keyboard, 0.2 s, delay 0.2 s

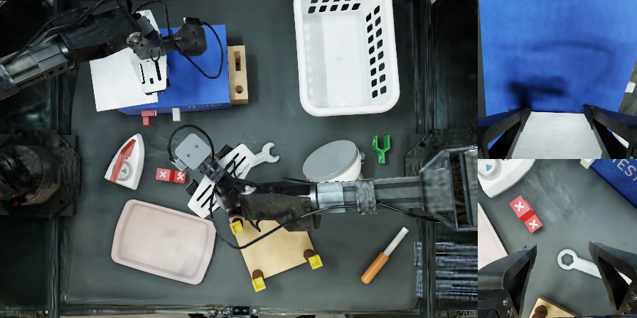R -74 759 12, -42 87 26, 66 9 74, 64. L -182 763 223, 0 100 -1, 20 -1 -98, 63. Camera 857, -1 100 4, 100 1 0

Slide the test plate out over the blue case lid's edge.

L> d5 r10 w1 x37
